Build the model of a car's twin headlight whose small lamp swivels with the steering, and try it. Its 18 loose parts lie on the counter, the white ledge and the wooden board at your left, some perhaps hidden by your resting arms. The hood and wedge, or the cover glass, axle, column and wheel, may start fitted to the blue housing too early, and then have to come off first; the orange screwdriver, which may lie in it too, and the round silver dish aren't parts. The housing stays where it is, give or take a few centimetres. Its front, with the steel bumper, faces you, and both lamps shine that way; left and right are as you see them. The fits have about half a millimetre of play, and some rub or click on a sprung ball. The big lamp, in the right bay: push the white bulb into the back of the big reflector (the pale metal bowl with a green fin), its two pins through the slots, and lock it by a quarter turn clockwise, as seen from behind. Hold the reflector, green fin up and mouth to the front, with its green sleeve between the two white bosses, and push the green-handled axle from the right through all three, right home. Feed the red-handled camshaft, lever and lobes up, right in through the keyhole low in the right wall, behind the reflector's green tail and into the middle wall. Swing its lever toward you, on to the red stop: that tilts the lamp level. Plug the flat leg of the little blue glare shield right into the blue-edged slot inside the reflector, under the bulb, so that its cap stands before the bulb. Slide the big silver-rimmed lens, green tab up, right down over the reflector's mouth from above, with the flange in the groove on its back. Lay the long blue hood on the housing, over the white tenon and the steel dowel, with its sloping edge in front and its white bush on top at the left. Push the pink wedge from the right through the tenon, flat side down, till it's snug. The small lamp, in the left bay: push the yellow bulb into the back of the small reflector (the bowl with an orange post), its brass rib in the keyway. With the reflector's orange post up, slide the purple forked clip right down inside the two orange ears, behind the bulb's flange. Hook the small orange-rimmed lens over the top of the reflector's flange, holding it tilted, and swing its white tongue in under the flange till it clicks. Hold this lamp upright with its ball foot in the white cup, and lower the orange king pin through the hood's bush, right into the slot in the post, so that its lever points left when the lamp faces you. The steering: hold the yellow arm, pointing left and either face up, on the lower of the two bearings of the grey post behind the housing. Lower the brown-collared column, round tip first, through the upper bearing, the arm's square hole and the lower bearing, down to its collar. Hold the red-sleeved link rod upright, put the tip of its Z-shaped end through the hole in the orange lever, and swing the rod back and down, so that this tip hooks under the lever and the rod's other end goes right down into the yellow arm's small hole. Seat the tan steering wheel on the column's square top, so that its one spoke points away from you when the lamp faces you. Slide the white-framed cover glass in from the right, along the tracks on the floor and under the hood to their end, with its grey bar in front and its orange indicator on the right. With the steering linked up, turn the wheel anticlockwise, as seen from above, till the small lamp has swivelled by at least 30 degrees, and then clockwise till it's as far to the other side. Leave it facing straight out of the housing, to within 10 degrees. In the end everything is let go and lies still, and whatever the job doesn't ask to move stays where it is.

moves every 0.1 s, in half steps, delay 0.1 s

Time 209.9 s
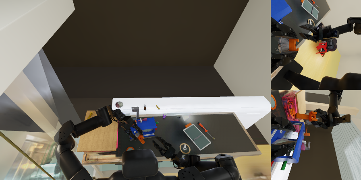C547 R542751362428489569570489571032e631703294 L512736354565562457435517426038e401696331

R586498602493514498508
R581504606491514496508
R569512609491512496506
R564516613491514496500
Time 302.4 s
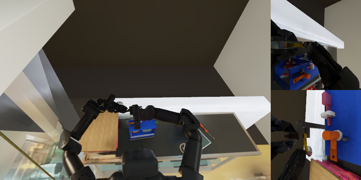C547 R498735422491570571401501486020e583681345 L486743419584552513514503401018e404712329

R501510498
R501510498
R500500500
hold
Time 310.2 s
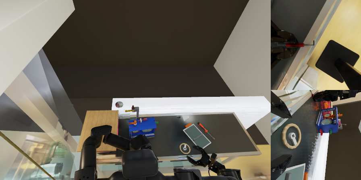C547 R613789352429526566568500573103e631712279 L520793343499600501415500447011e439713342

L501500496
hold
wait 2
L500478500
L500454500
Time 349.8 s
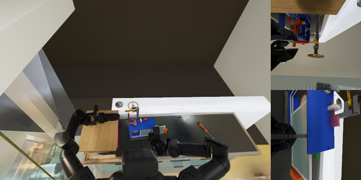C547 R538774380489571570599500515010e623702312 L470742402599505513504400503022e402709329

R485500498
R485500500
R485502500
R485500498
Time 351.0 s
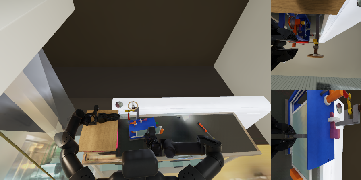C547 R530774378489571570599500515010e618705318 L470742402599505513504400503022e402709329

R485502500
R487502499
R487500499
R487500499
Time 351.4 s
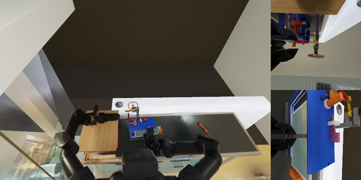C547 R527774378489571570599500515010e616706320 L470742402599505513504400503022e402709329

R487502499
R487502499
R487500499
R487500499
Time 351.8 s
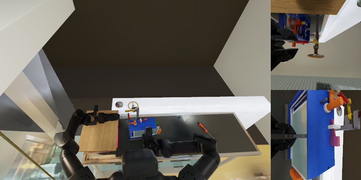C547 R524774378489571570599500515010e614708322 L470742402599505513504400503022e402709329

R487502499
R485502500
R487500499
R487500499
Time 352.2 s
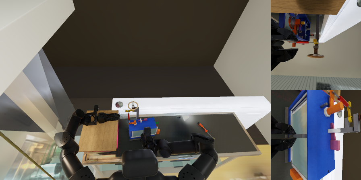C547 R522774377489571570599500515010e612709324 L470742402599505513504400503022e402709329

R487502499
R487502499
R492500500
Re496490507
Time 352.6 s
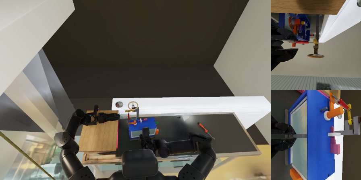C547 R519774377489571570599500515010e610710326 L470742402599505513504400503022e402709329

R498502501e496490507
R498500501
R496500501
R496500501
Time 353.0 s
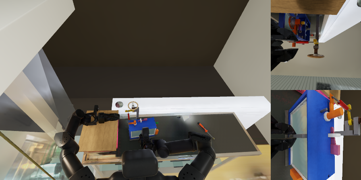C547 R519774377489571570599501515010e609709327 L470742402599505513504400503022e402709329

R496500499
R496500499
R496500499
R496500499
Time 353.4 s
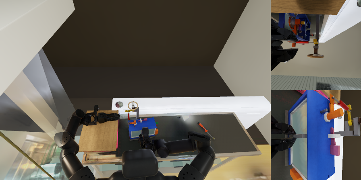C547 R518774377490571570599500515010e609709327 L470742402599505513504400503022e402709329

R496500499
R496500499
R496500499
R496500499
R496500499
R496500499
R496500499501498502514 L510494505510500514500
R496500499501498502514 L522488512522502527500
R500486485500500500512 L530474518536502538500
R511474474499502498505 L538468524542502546500
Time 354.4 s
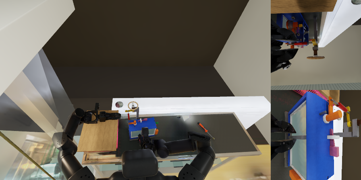C547 R518773376488571570599501515020e609709327 L474742404597518514519402493022e400707327

R511468468 L540462522545504549540
R513468467 L542462521545506549540
R534474480505488503500 L544460523545506549540
R555478495512474507500 L547460524545504549540
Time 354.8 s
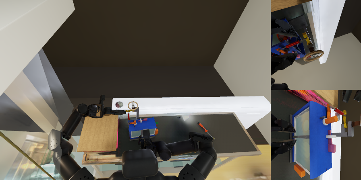C547 R519766370486570570598502518022e613706322 L481737409585547522552423464057e396701326

R596476499517466508500 L548460523546504551540
R613470496519458509500 L548460522544506552529
R631468500522458510500 L550460521544506550515
R633468499524456512500e528450273 L552464522544506550500
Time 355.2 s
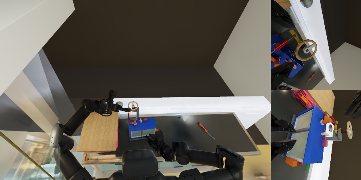C547 R532759369458557571588506547022e632695292 L489731415563567539574463444101e399694330

R643468498524452512500e503462316 L546470516537506541500
R653468495526448511500e491472369 L540474509529506535500
R640474493524452510500e490486424 L520488505516504518500
R626484491519460507500e496496470 L512494499506504505500
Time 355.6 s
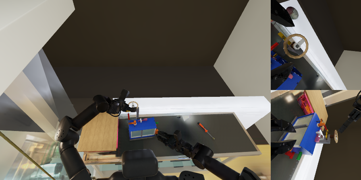C547 R550750369431540560567504574022e635689264 L496726419545571554578498438104e406689335

R582500501509484502500
R533510507
R504508499
R506506498
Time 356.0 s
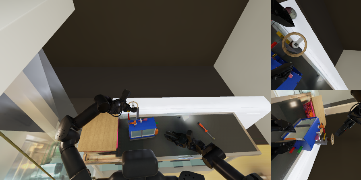C547 R562749368423535553557500582022e634688261 L497726419545571555578500437104e407688336

R506506498
R506506498
R504504501
R504502501
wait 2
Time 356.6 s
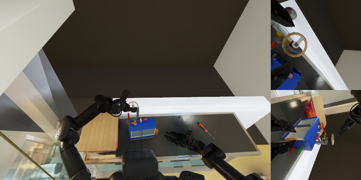C547 R563749368423535553557500582022e634688261 L497726419545571555578500437104e407688336

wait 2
L507514510
L513524517
L517530514
L511520509
L509516508
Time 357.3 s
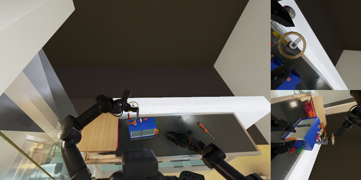C547 R563749368423535553557500582022e634688261 L499729422544570555577501437104e409689337

L509516510
L509516508
L508514506
L506510505
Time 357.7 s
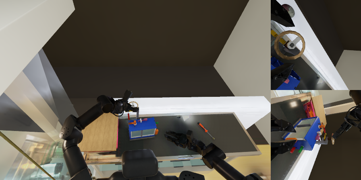C547 R563749368423535553557500582022e634688261 L500732424544570555577501437104e411690338

L507510504
L506510507
L508512506
L505510503
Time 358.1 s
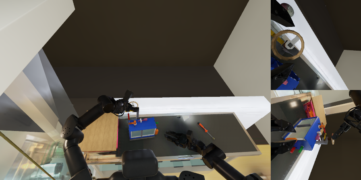C547 R563749368423535553557500582022e634688261 L501733425544570555577501437104e412691338

L504506501
L502504501499500498460
L500502500499500498460
L500504500499500498460
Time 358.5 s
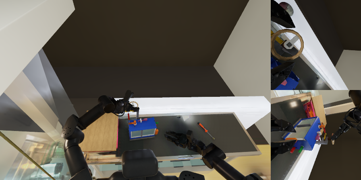C547 R563749368423535553557500582022e634688261 L502734425545570555577500437093e412691339

L500502500500500500460
L500502500500500500460
L499502498500500500460
hold
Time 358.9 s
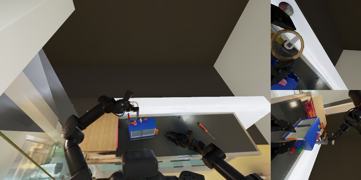C547 R563749368423535553557500582022e634688261 L502734425545570555577500437088e412691338

hold
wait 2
L499502502498486501490
L497502503497472503490
L499502502499468502490
